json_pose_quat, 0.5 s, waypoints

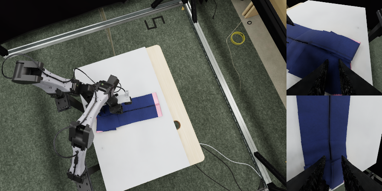R 326 22 69, 21 -41 -89, -7 -91 40, 40. L 212 48 31, 24 -76 -61, -95 -30 0, 26. Camera 383 -209 1218, 8 23 -97, 94 -33 0
{"right": {"position": [0.326, 0.022, 0.069], "rotation": [0.210, 0.971, -0.013, 0.113], "gripper": 0.040}, "left": {"position": [0.212, 0.048, 0.031], "rotation": [0.262, 0.724, -0.529, 0.356], "gripper": 0.026}}

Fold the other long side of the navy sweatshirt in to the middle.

{"right": {"position": [0.325, 0.018, 0.073], "rotation": [0.218, 0.969, -0.013, 0.115]}}
